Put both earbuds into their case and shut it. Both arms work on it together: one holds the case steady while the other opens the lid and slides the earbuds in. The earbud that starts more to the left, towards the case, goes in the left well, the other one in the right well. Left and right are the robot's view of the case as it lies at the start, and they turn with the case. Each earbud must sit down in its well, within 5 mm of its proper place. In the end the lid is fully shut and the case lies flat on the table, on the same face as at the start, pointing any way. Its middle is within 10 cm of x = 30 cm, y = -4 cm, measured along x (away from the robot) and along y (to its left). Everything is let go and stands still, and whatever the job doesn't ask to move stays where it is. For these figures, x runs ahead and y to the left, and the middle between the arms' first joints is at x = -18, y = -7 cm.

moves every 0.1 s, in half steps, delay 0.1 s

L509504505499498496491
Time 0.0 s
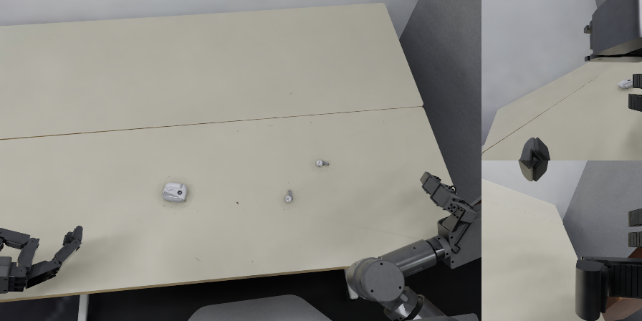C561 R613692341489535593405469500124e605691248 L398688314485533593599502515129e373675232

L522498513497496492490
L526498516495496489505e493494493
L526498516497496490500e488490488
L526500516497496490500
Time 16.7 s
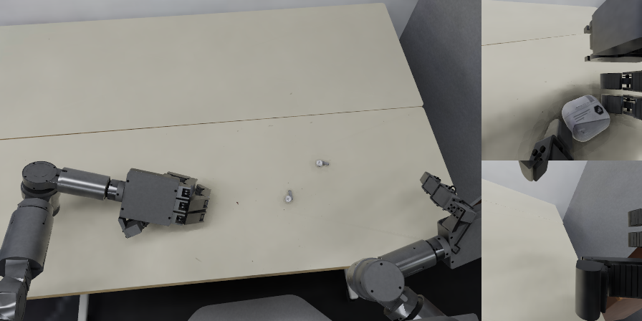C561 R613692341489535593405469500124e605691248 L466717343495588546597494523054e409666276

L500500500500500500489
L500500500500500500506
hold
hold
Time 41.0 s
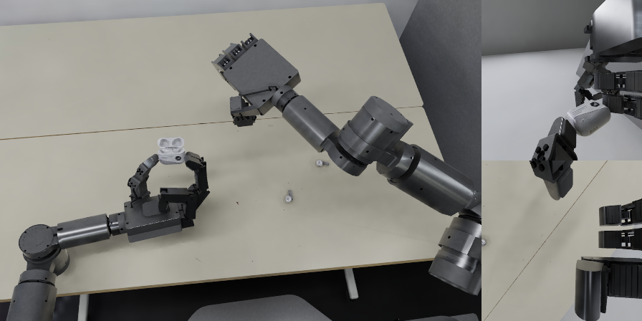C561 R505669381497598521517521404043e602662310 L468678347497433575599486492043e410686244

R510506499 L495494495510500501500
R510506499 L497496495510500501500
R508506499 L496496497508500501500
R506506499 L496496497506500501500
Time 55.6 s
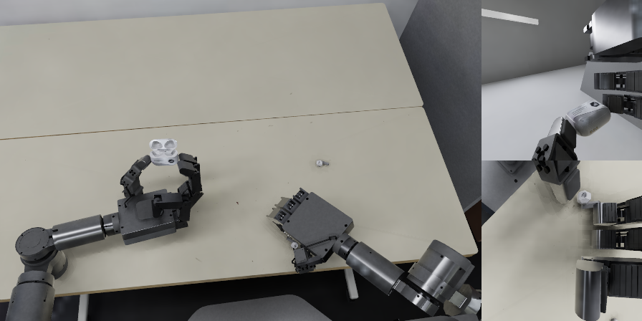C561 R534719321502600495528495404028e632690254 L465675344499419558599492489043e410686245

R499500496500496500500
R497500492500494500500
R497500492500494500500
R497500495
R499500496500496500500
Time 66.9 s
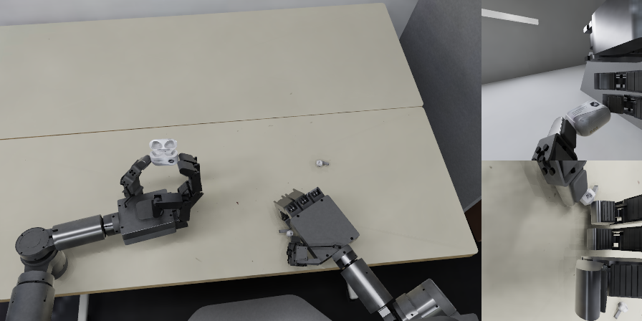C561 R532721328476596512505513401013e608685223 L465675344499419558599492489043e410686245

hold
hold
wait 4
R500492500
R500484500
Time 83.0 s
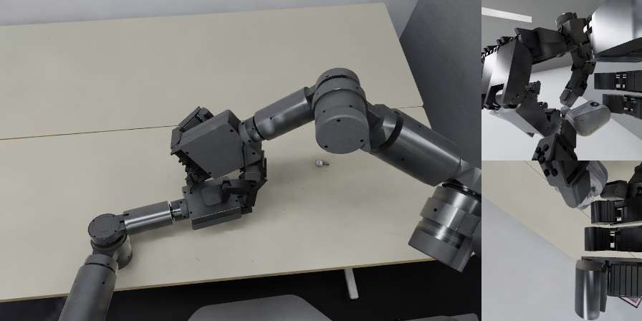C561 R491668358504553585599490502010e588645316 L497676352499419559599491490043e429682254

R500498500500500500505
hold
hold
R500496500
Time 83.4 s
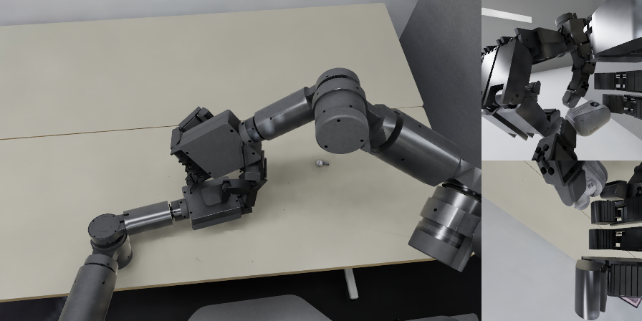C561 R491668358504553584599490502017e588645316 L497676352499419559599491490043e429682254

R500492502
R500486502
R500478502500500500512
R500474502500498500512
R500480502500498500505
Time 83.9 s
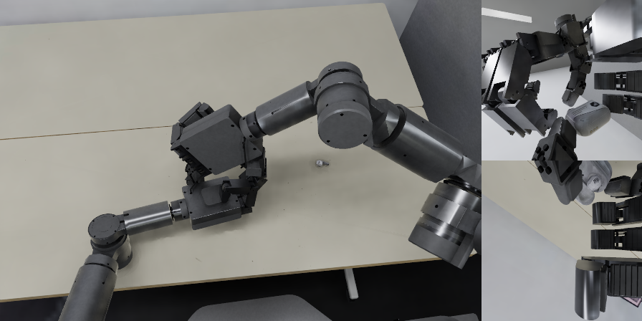C561 R492665359504554584599490502025e588643317 L497676352499419559599491490043e429682254

R502480500e494496499
R507474497e496496499
R507474497
R504480499
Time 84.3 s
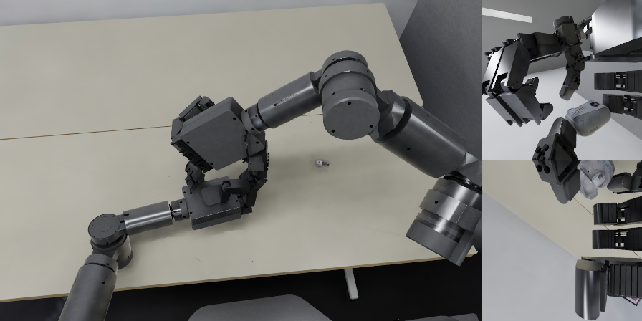C561 R492660359504554584599490502028e587641317 L497676352499419559599491490043e429682254

R502490500
hold
hold
hold
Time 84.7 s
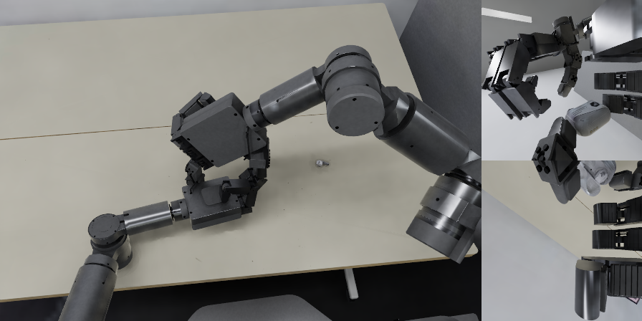C561 R493658359504554584599490502028e588640317 L497676352499419559599491490043e429682254

hold
R510496501 L488498498502500500500
R520492503 L476496497
R522492501 L472498496
R524494503 L472496498502500500500
R522494503 L474496496
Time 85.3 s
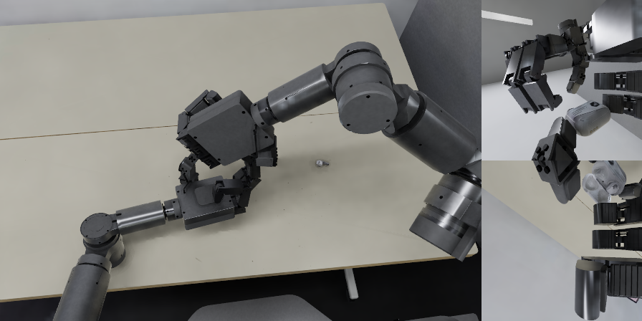C561 R496656359503553584599490503028e590640318 L493675352500418557599492489043e427682253

R520494503 L478496497
R518494505 L480498497502500500500
R514494504 L484498498
R514498502 L492500499
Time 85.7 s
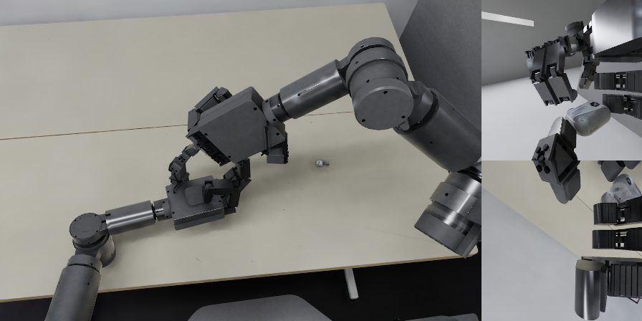C561 R500655359503554584599490503028e592640319 L489674351500417556599492489043e424683253

R514500502
R514500502
R514500502
R512502502
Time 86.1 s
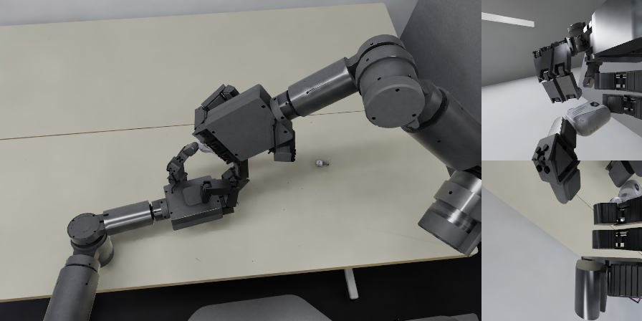C561 R503654360503553585599490503028e594641320 L488674351500417556599492489043e423683253

R510502501
R510500501
R510500501
R508500501
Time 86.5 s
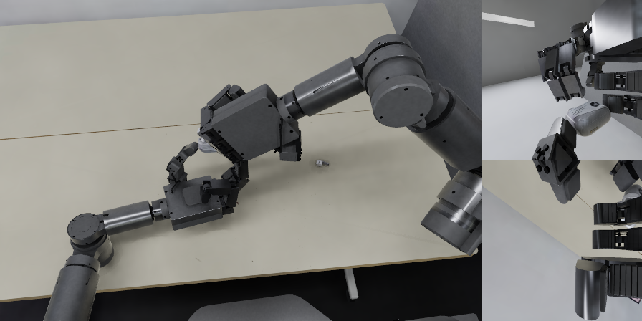C561 R505654360503553585599490503028e596641320 L488674351500417556599492489043e423683253

R506500501
R506500501
R506500501
R506500501
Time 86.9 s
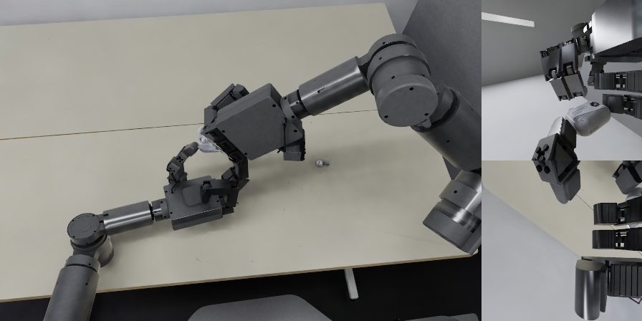C561 R507654360503553585599490503028e597642320 L488674351500417556599492489043e423683253

R506500501
R504500501
R504500501
R506500501
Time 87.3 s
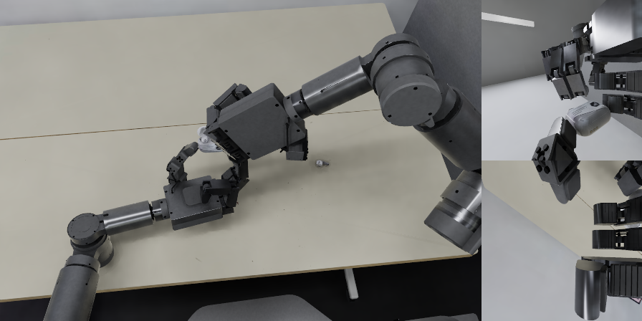C561 R508654360503553585599490503028e598642320 L488674351500417556599492489043e423683253

R506502501
R504500501
R504500501
R504500501
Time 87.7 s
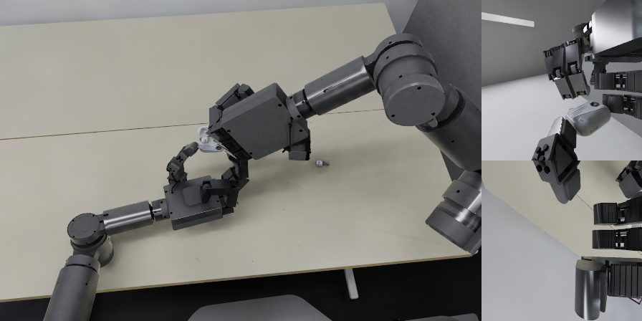C561 R509654361503553584599490503028e599643320 L488674351500417556599492489043e423683253

R506500501
hold
hold
hold
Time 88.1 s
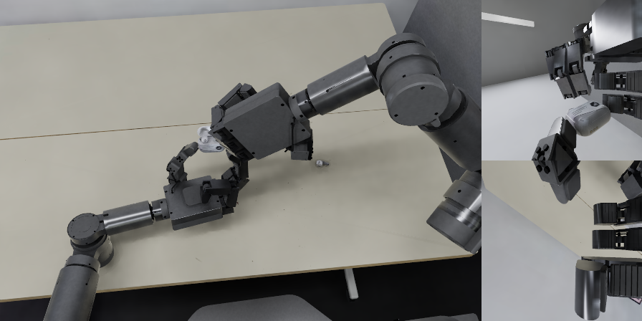C561 R510654361503553585599490503028e599643320 L488674351500417556599492489043e423683253

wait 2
R498502500500500502500e502504498
R491506493497498508500e507512497
R484510486492498515500e515520496
R479514479485496522500e523528493
R477516475482496528500e530536488
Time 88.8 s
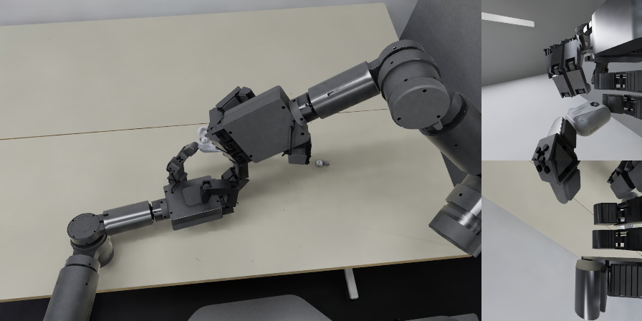C561 R507656358498558582600498504028e602646319 L488674351500417556599492489043e423683253

R477516475479500533500e537544485
R481512477474502537500e541548480
R489510480472506540500e546550474
R497508490469512544500e553554469
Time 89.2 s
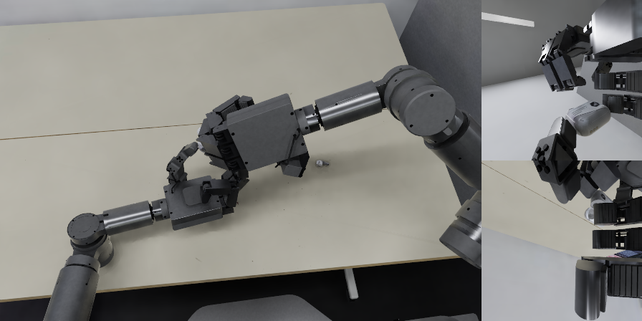C561 R503658353481568571597525502028e610655316 L488674351500417556599492489043e423683253

R508508501465520544500e554552465
R522514513464526539500e556548462
R536524527462532537500e557546456
R549536537461536533500e557542454
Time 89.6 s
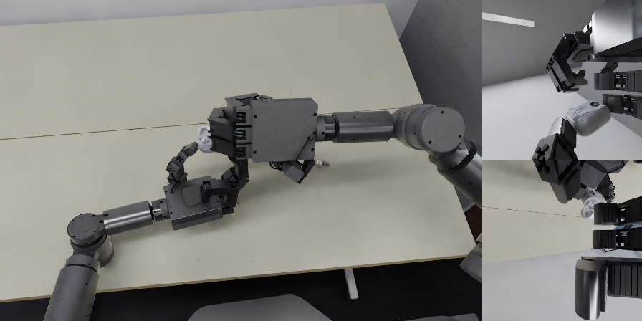C561 R505660354468576557583552478028e621666308 L488674351500417556599492489043e423683253

R562550543460540527500e557536452
R574568545457544518500e556532449
R583584542458544512500e554526449
R590598537461544506500e552520451
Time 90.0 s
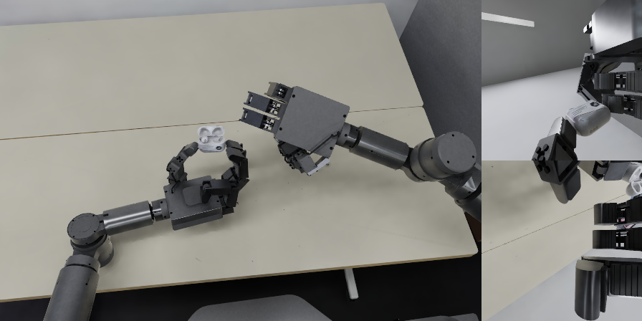C561 R519672364470585543559552439028e633673298 L488674351500417556599492489043e423683253

R592606523461542502500e549514455
R591606511464538497500e544510458
R585600502467532493500e541504468
R576592495471528492500e533504470
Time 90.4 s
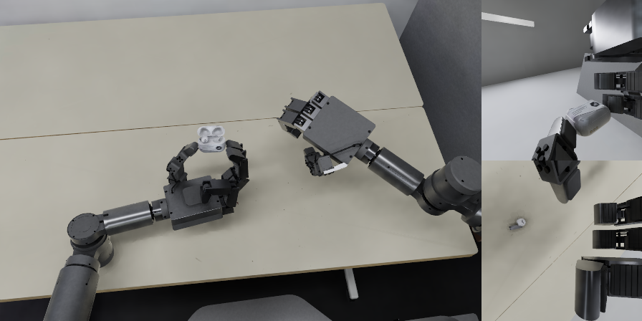C561 R537691368478594528539534414028e642677289 L488674351500417556599492489043e423683253

R561576487475522494500e524502473
R544554488483514493500e517502482
R525532492490508497500e510500489
R509512495496504499500e505500497
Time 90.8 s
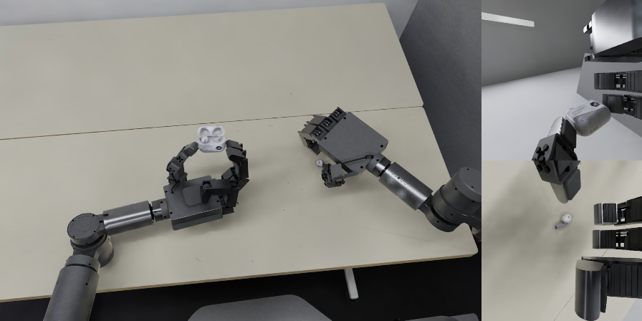C561 R550707367487598514525517405028e648677284 L488674351500417556599492489043e423683253

R504504501
hold
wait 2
R510506503495498495500
R519512509489496492500
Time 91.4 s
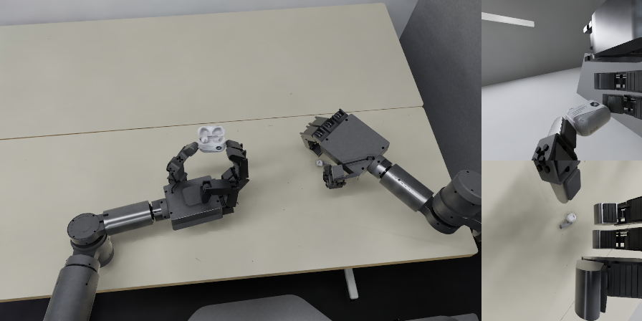C561 R551709366488599512524514404028e649676284 L488674351500417556599492489043e423683253

R525514512489496490500
R523514511489496490500
R523512511489496492500
R522512513491496491500
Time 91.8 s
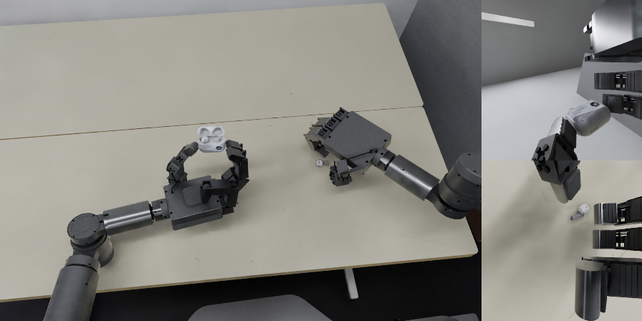C561 R556712368495600503528504404028e654667294 L488674351500417556599492489043e423683253

R523512511491496491500
R523512511489496492500
R513518506493496495500
R506524503
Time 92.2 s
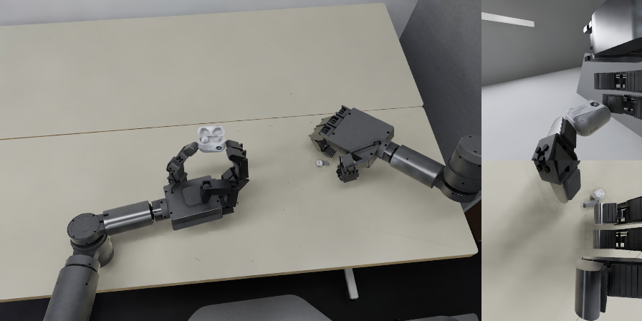C561 R560715371501600496531496405028e656659300 L488674351500417556599492489043e423683253

R502528498
R501520496
R496508487500510498500
R493502481500520498500
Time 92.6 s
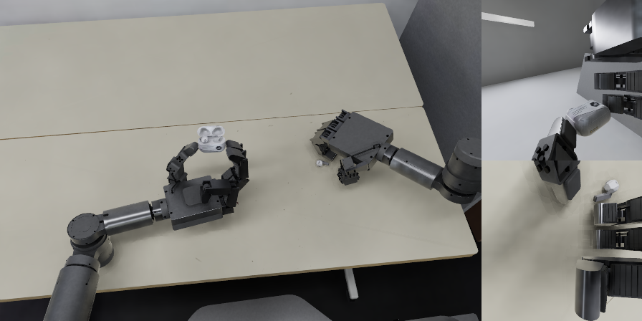C561 R561720370502600495530495405028e655661299 L488674351500417556599492489043e423683253

R494500483500516500500
R492500485498520502500
R490500484500526500500
R492502487500520500500
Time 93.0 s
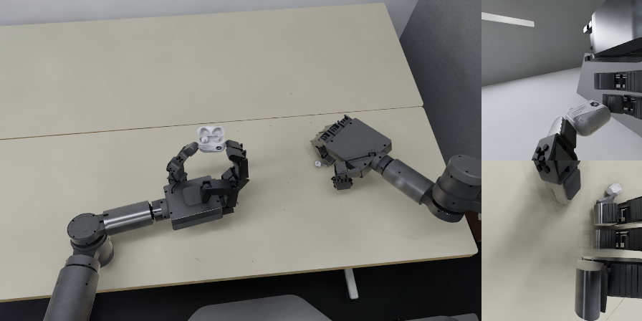C561 R560720367502600495515495401028e652668294 L488674351500417556599492489043e423683253

R494502489498520502500
R492500489500520500500
R492500487500520500500
R493500491500514500500e468530471
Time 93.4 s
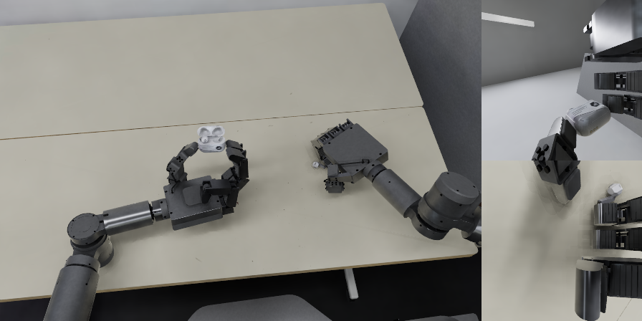C561 R558720364501600495499495400028e646675289 L488674351500417556599492489043e423683253

R493502493500512500500
R491500493500514502500
R493500493500514502500
R493500493500512500500
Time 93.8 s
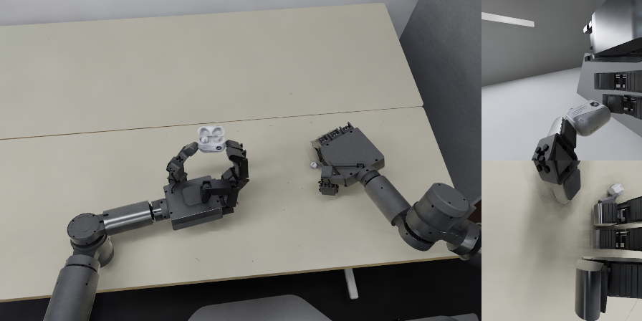C561 R557720363500600495489495401028e639681283 L488674351500417556599492489043e423683253

R493500495500512500500
R496500497500508500500
R496500497500506500500
R495500495500506500500
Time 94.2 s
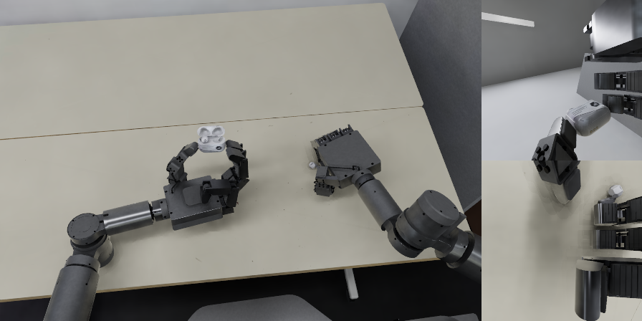C561 R555720362499600495482495402028e633684280 L488674351500417556599492489043e423683253

R497500495498506500500
R496500497498506500500
R496502497500506500500e478510483
R496502497e479510479
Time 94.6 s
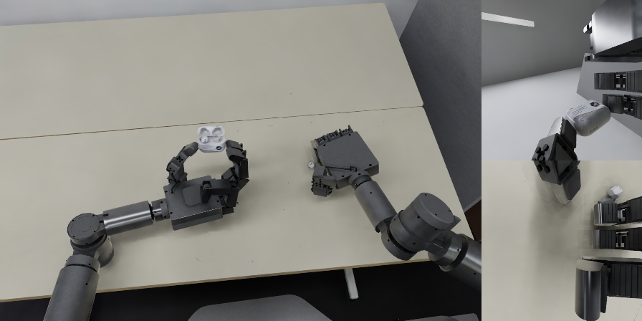C561 R554719361499600495477495403028e629685279 L488674351500417556599492489043e423683253

R494500497500504500500
R496500497500506500500
R498500498500506500500
R496500497500506500500
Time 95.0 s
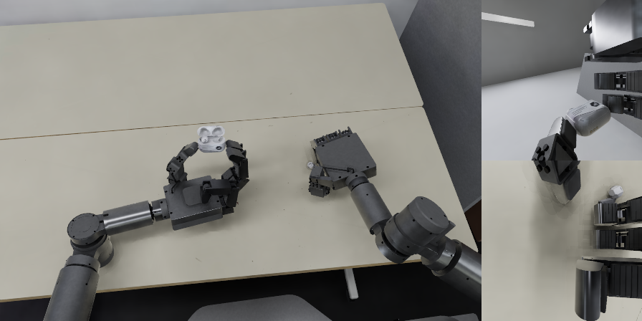C561 R554719361499600495474495404028e625687276 L488674351500417556599492489043e423683253

R494500497500506500500
R496500497500506500500
R498500498
hold
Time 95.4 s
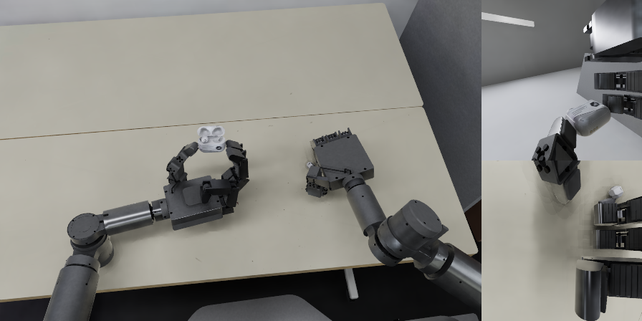C561 R553719360499600495470495405028e622688274 L488674351500417556599492489043e423683253

hold
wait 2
R500488502500496500500
R499476504502494500500
R497474504502492500500
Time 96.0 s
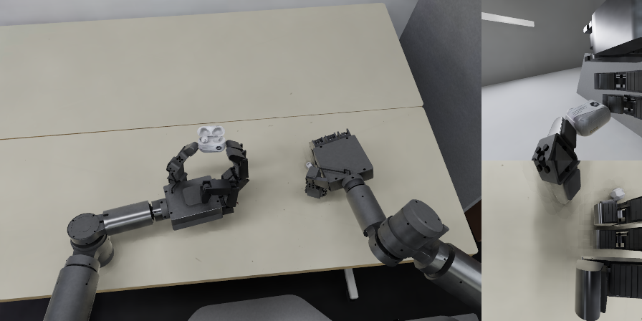C561 R552718360499600495471494404028e623688275 L488674351500417556599492489043e423683253

R500486502
R497496508502482502500
R494498515506468501500
R498500516508464499500e570470534
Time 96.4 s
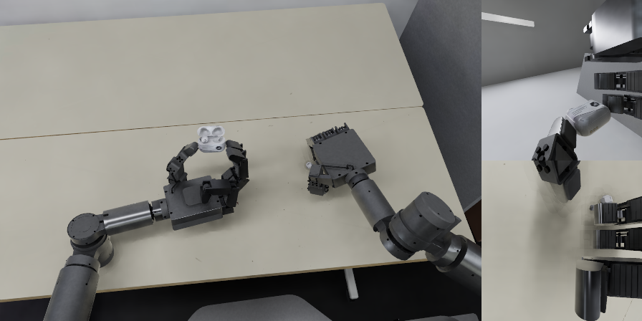C561 R552715361499600497483497402028e629685279 L488674351500417556599492489043e423683253

R498500516508464501500
R496502516506464501500
R497500518508464499500
R497498518508464499500
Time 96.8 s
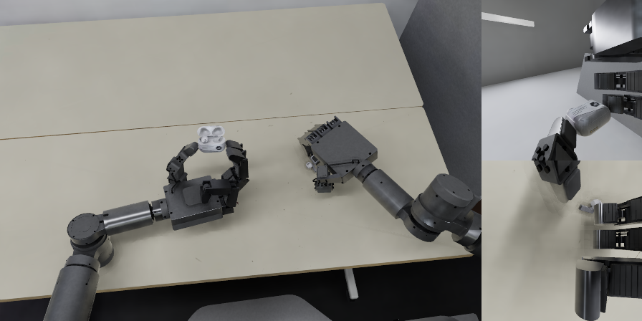C561 R550715365498600502510502401028e642678287 L488674351500417556599492489043e423683253

R495498518508464499500
R497498520508464499500
R495498518506462501500
R495498518506464501500
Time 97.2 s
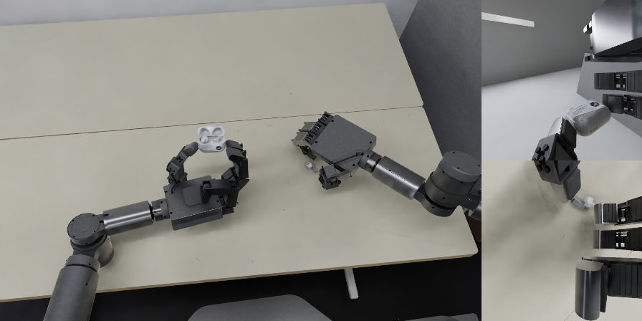C561 R549715369497600507537508408029e649669295 L488674351500417556599492489043e423683253

R495498518508464499500
R493498517508464501500
R493498517508462501500
R497510510504478501500
